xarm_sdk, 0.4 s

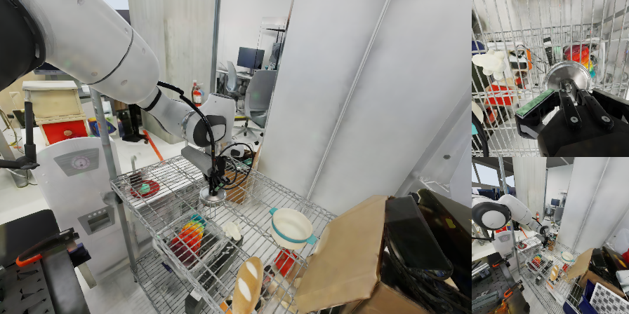R 748 88 47, -1 0 -100, -1 100 0, 17. Camera 374 -325 512, 66 57 -49, 70 -70 12
arm.set_servo_cartesian([748.2, 87.5, 46.5, -179.8, -0.3, -179.7])
arm.set_gripper_position(165)

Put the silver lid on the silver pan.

arm.set_servo_cartesian([747.5, 87.7, 45.1, -179.7, -0.4, -179.8])
arm.set_gripper_position(40)
